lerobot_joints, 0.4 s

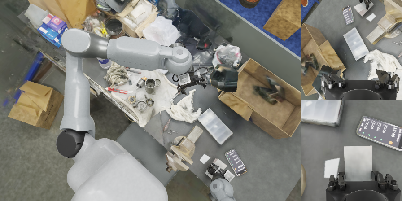R joints 61 16 -144 119 115 -9 31, 332 -359 40, 31 1 -95, 3 -100 0, 60. L joints 129 53 -107 -98 -27 15 63, 499 15 390, 17 -41 -90, -74 55 -39, 89. Camera 145 -20 1322, 19 17 -97, 66 -75 0
{"right_j1.pos": 60.7, "right_j2.pos": 16.5, "right_j3.pos": -143.6, "right_j4.pos": 119.3, "right_j5.pos": 114.8, "right_j6.pos": -8.8, "right_j7.pos": 30.8, "right_grip.pos": 67, "left_j1.pos": 128.5, "left_j2.pos": 52.8, "left_j3.pos": -107.4, "left_j4.pos": -97.6, "left_j5.pos": -26.9, "left_j6.pos": 15.3, "left_j7.pos": 62.7, "left_grip.pos": 99}

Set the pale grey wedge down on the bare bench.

{"right_j1.pos": 60.7, "right_j2.pos": 16.1, "right_j3.pos": -144.6, "right_j4.pos": 119.4, "right_j5.pos": 114.7, "right_j6.pos": -8.2, "right_j7.pos": 31.0, "right_grip.pos": 49, "left_j1.pos": 128.5, "left_j2.pos": 52.8, "left_j3.pos": -107.4, "left_j4.pos": -97.6, "left_j5.pos": -26.9, "left_j6.pos": 15.3, "left_j7.pos": 62.7, "left_grip.pos": 100}
